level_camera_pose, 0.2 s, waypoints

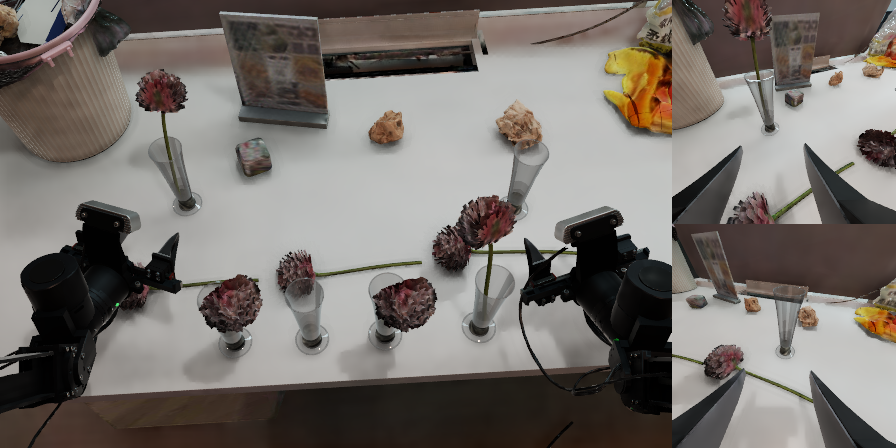R 262 765 455, -30 28 91, 95 -1 32, 69. L -284 755 470, 32 30 90, 94 0 -33, 70. Camera 849, -3 84 54, 100 4 0
R566691364470528591595499532069 L429689367532530590594500467070

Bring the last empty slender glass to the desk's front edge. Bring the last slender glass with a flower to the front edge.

R565691367476529593597500525070 L428689372529530591595499469070
